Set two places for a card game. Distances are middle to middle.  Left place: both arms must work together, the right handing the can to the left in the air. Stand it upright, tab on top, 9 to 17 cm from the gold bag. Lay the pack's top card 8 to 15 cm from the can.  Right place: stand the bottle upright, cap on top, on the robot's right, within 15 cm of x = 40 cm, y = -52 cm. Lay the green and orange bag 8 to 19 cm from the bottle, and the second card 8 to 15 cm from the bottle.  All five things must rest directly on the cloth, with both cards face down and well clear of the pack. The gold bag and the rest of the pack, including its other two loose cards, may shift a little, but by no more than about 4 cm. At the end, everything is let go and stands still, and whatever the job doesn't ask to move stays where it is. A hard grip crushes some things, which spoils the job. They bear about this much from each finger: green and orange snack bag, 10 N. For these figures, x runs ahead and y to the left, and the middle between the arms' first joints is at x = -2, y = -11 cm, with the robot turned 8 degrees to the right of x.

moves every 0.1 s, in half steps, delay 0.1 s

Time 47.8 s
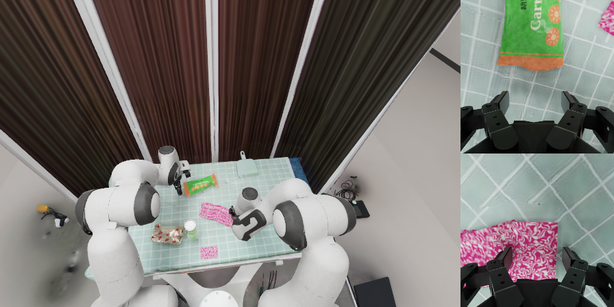C550 R519786372492600504583509445065e559634312 L434774413501600498541497409068e428640321

R500496500500500498487
R500498500500500498491
hold
hold
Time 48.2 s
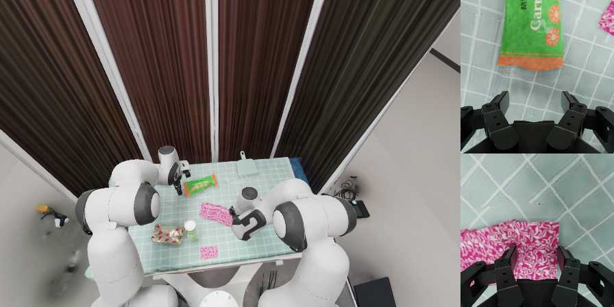C550 R519786371492600504583509445052e559634311 L434774413501600498541497409068e428640321

R502502502
R500488502
R500476500
R500446500
R500426496
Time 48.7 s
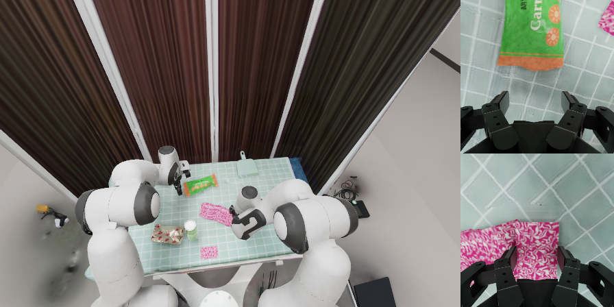C550 R519781372492600505583509444052e559632308 L434774413501600498541497409068e428640321

R500448496
R500482496
R498510498
R500506502
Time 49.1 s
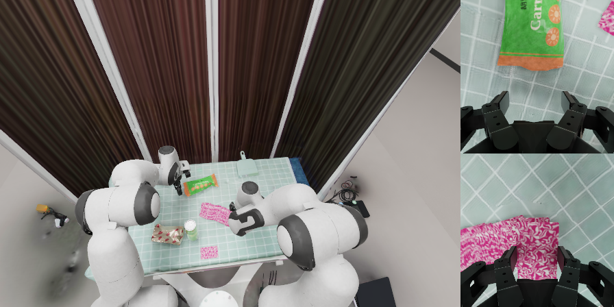C550 R519775371492600504583509444052e558628301 L434774413501600498541497409068e428640321

hold
hold
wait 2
R500474500 L500520500
R500450500 L500538500
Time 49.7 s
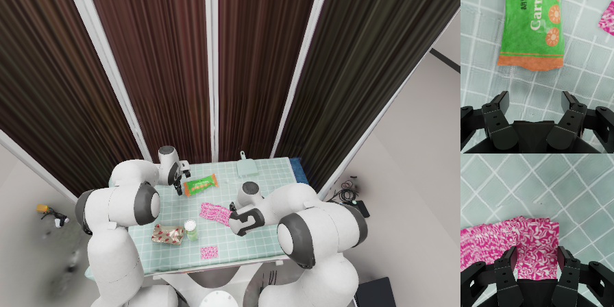C550 R519774372492600505583509445052e558627298 L433774413501600497541497409068e428640322

R502426498 L502544500
R502426496 L501532504
R502428498 L500518504
R502458498 L500512504
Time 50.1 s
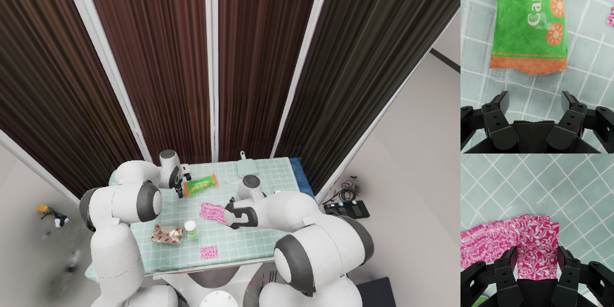C550 R520757372493600505583508445052e553622285 L434781413501600497541497409068e427643325

R513460508498500500500 L502516502
R526458515 L504516502
R537436525 L504516502
R543446525498500500500 L503516504
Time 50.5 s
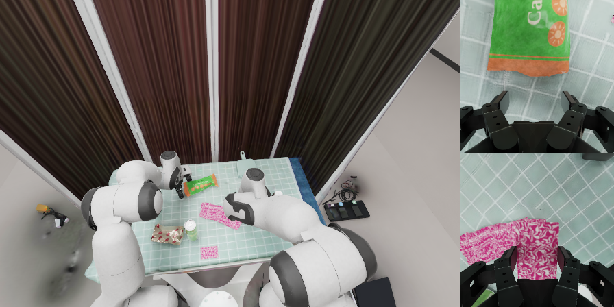C550 R525749375494600505583508444052e550621279 L434784413501600497541497409068e428644326

R549466528 L503512506
R558476535 L505508507
R535484525 L503506504
R532488522498500498500 L507506505
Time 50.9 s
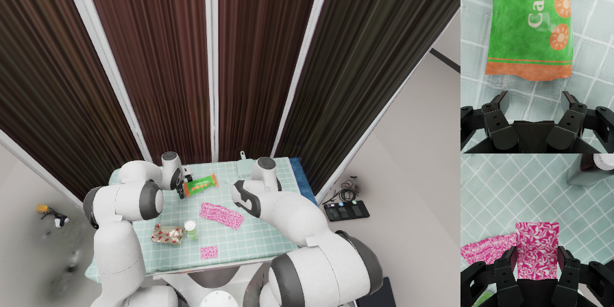C550 R535742381494600504583507444052e551620277 L435785414501600497541497409068e428646327

R543492527 L509506505
R565486542 L513506508
R543492529 L507504505
R533492524 L509504511500502500500
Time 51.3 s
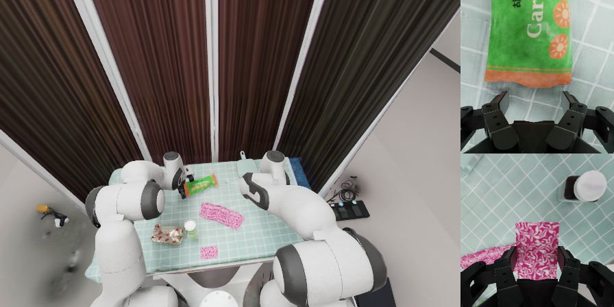C550 R545740387495600503582506444052e554621280 L437786415501600498540497409068e429647328

R539490525498500498500 L514504516500506500500
R564484540 L524504521500508500500
R543494527 L517502512
R535496526 L520502519500510500500
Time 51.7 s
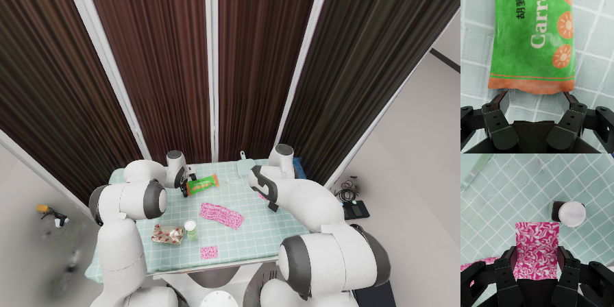C550 R554738393495600503582505443052e558621284 L440786418501600498537498407068e430649330

R541490527 L527502527500518500500
R564484540 L542502537500520500500
R543494527 L527504524500512498500
R535496525498500500500 L522502521500512498500
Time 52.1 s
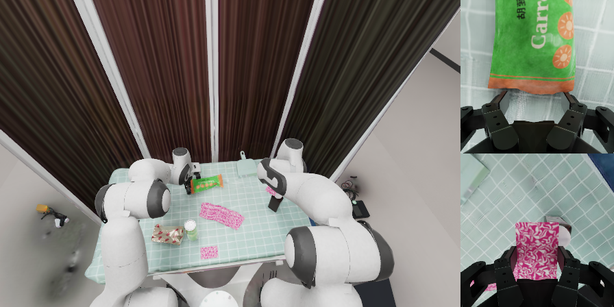C550 R564736398495600503582505443052e562623288 L447786423500600498526498403068e432651332

R541490529 L528502522500518498500
R564484540498500498500 L544502532500520500500
R543496527 L532502520498512500500
R535504525 L526502519498512500500
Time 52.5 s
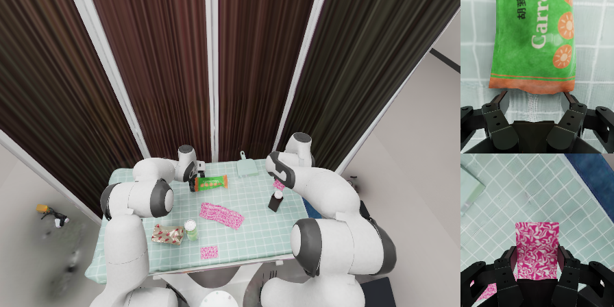C550 R573734404497600502582504443052e567625293 L453786427500600498514498401068e433655335

R543506529 L528502522500516498500
R567506543498502500500 L547502528500520498500
R543508527 L532504516500512500500
R524526521 L529502514500510500500
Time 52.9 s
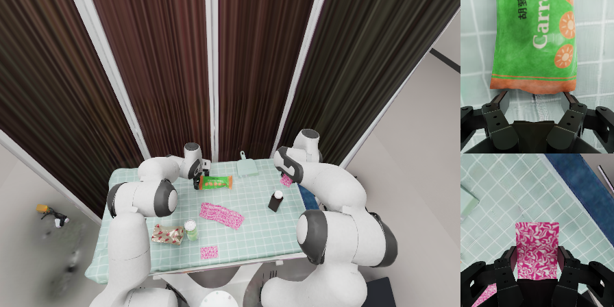C550 R583735410497600501582503443052e572628299 L460786431500600498503498400068e436658337

R524542517 L533502514500516500500
R541560525500500498500 L550502518500518498500
R534572522 L555502513498514500500
R510568513 L547502508500510500500
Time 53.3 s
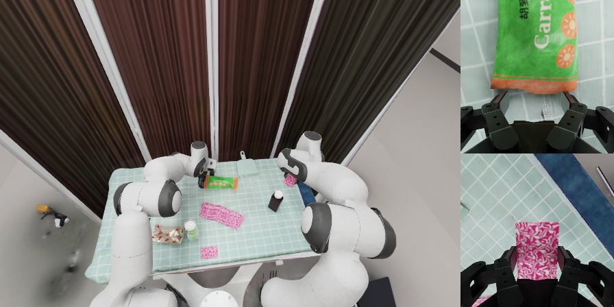C550 R589746413498600501582502443052e577632305 L468786434499600498492498400068e439661338

R501570506500500498500 L548502506500510500500
R505544505 L532502506
R505548505 L530504504498504498500
R502552502500502498500 L534502504498506498500
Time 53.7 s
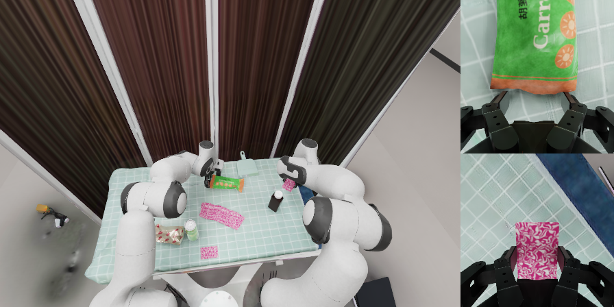C550 R589756414498600501582502443052e580637311 L475786434499600498487498401068e443663339

R498578502 L554502503500510498500
R500556502 L538502503500506500500
R503546504 L540502501500506500500
R504548502 L550502504500510500500
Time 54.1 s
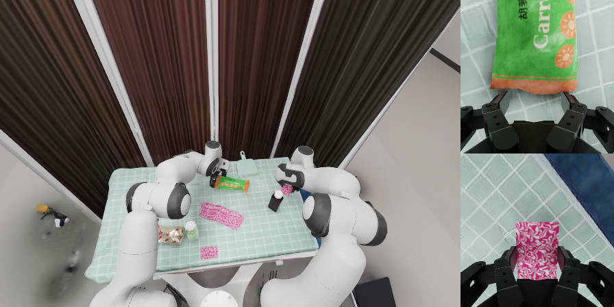C550 R589768414499600500582501443052e582642316 L484786435499600498482498402068e446665340

R500548502 L550502502500510498500
R500546504 L552502488500498500500
R503530504 L545502481500488500500
R502524502 L540502483500492500500
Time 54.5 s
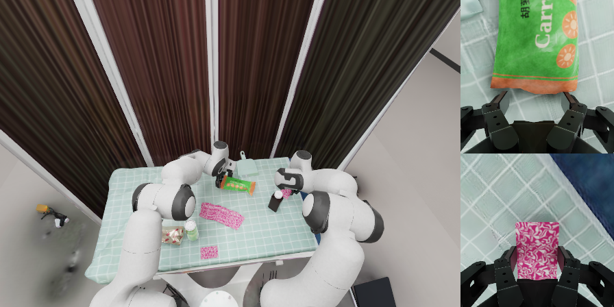C550 R589776414499600500582501443052e583645319 L494786433499600498482498402068e450667340

R500532502 L553500482500492498500
R504526502 L550500484500488498500
R502520502 L540500487500492498500
R500520502 L548502486500492500500
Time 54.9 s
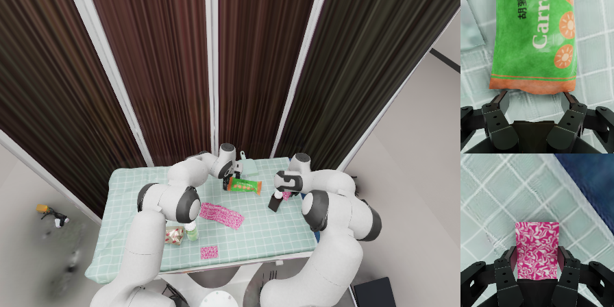C550 R589782414499600500582501443052e584647321 L506786429499600498488498401068e455667339

R501518504 L544502489500488500500
R502516502 L550502490498490500500
R500516502 L548502488500492500500
R500510502 L537502494500492498500
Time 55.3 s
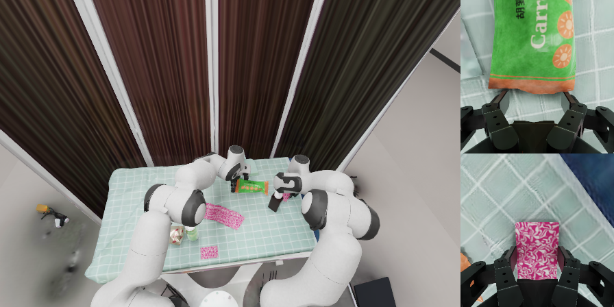C550 R589784414499600500582501443052e584649322 L515786426499600498495498400068e459668338

R502508502 L535502494500492498500
R502506502498500498520 L518498498
R502506502498500498520 L496494500
R500504502500500500517 L473472503
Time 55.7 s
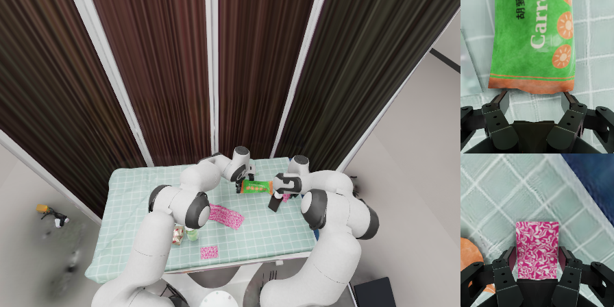C550 R589785414500600500582500443068e584649322 L518785426499600498498498400068e461667336

R502504502500500500508 L468450500
R502504500 L478430497
L487428494
L493448495
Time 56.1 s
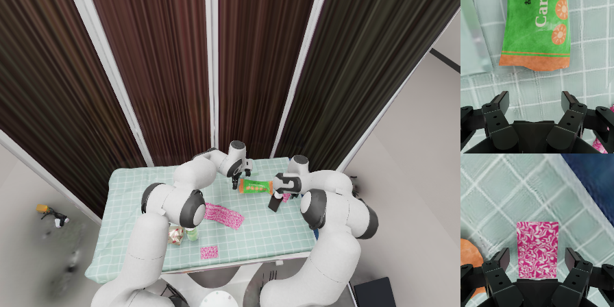C550 R589785414500600500582500443072e584649322 L513773426499600498498498400068e458661334

R500482500 L497464496
R500460500 L498470498
R500422500 L500448498498500498509
R499400496 L500426498498500498509
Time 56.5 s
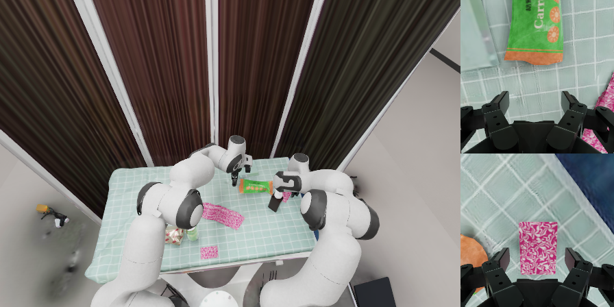C550 R589778415500600500582500443072e583646319 L513764426499600498498498400072e457656331

R499394494500500502505 L500418498498502498513
R497400494500500502505 L500424498498502500508
R497416496500500502508 L502462498498500500505
R498428498 L502490500
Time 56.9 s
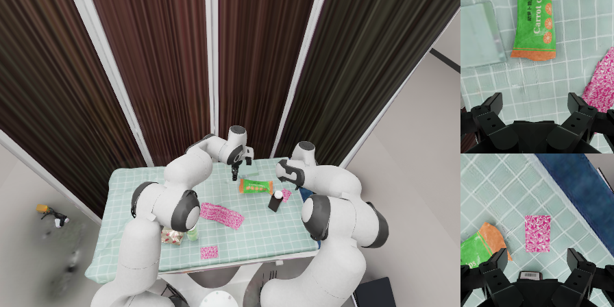C550 R589755414500600500582500443080e579636310 L513749426499600498498498400085e456651328

R498442498 L502510500
R500466498 L502508500
R498472498
R498474500
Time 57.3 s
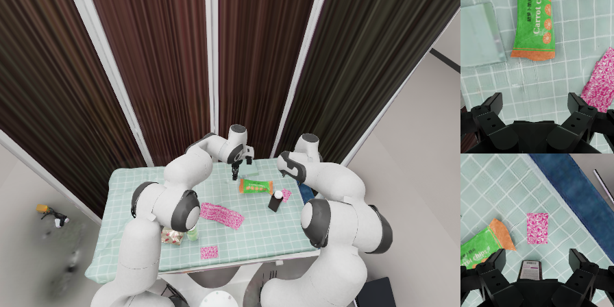C550 R589748414500600500582500443081e577633307 L513750426499600497498497400085e456651328

R498466500
R498470498
R498482498
R500488500
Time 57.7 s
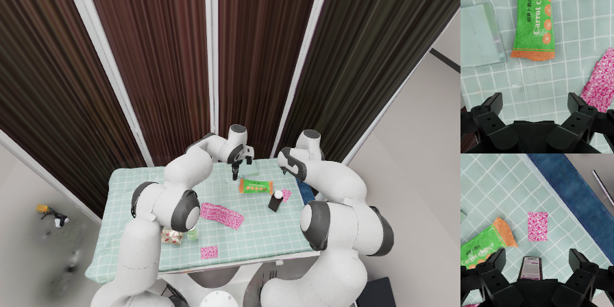C550 R589741414500600500582500443081e576632305 L513750426499600497498497400085e456651328

R500486500
R498484500
R498484498
R498488498
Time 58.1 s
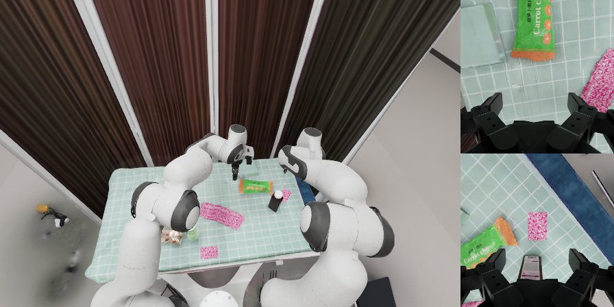C550 R589739414500600500582500443081e575631304 L513750426499600497498497400085e456651328

R500494498
hold
hold
hold
hold
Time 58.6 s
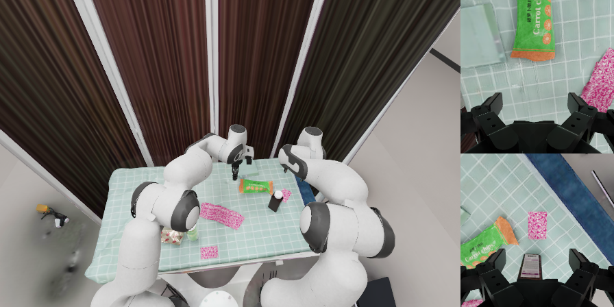C550 R589738414500600500582500443081e575631304 L513750426499600497498497400085e456651328

hold
hold
hold
hold
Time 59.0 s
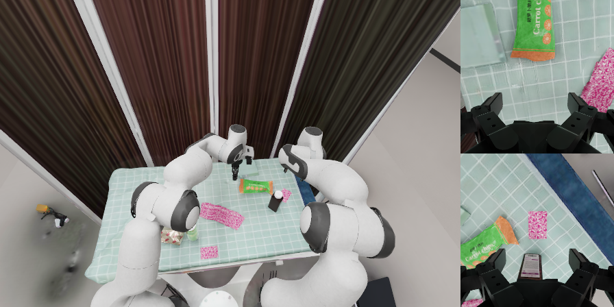C550 R589738414500600500582500443081e575631304 L513750426499600497498497400085e456651328

hold
hold
hold
hold
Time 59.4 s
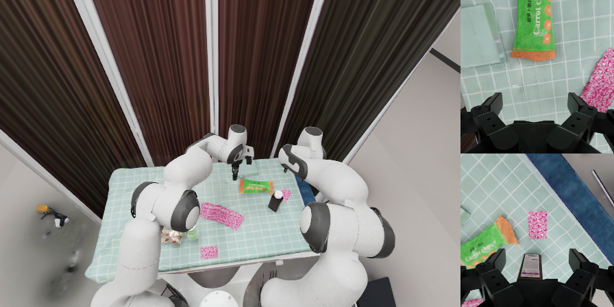C550 R589738414500600500582500443081e575631304 L513750426499600497498497400085e456651328

hold
hold
hold
hold
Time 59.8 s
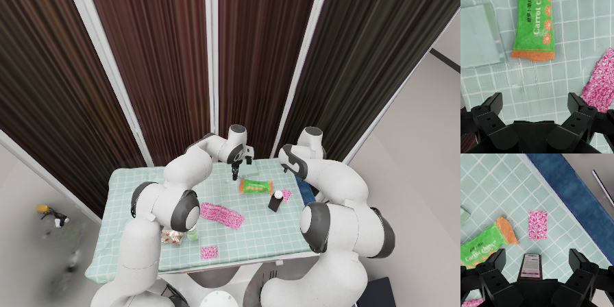C550 R589738414500600500582500443081e575631304 L513750426499600497498497400085e456651328

done
